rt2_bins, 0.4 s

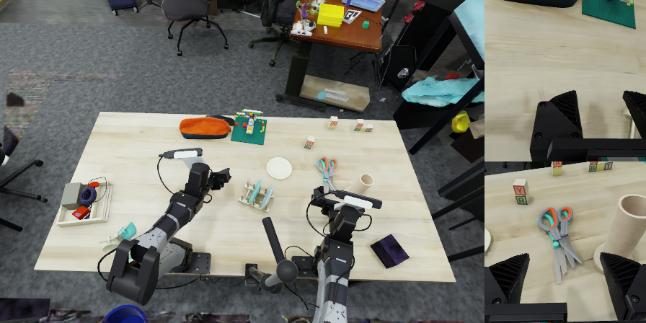R 254 -315 124, 92 -22 -31, -24 -97 0, 93. L 325 150 127, 79 -21 -57, -6 -96 27, 64. Camera -176 46 1004, 53 0 -85, 3 -100 2

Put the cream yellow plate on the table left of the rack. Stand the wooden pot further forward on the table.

0 119 101 118 133 143 100 0 146 91 111 99 175 109 125
